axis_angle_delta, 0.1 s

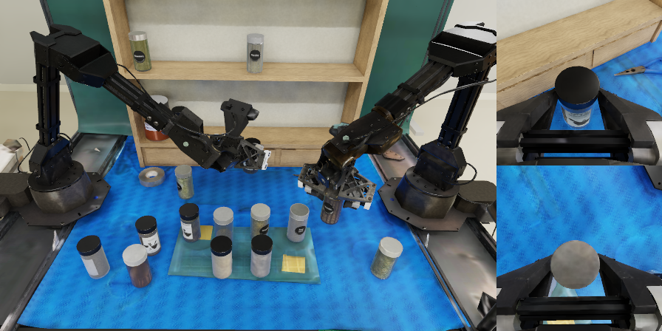R -78 -201 112, 42 -22 -88, -46 -89 0, 44. L 84 -14 136, 78 -43 -45, -49 -87 -1, 41. Camera -621 5 603, 81 -1 -59, 0 -100 2

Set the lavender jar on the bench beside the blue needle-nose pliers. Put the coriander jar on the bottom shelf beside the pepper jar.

right position: 3.1 0.5 -0.4; rotation: -0.01 0.00 1.00 6.1; gripper: 3.2
left position: 1.7 3.6 0.8; rotation: 0.00 -0.02 1.00 6.9; gripper: 3.1
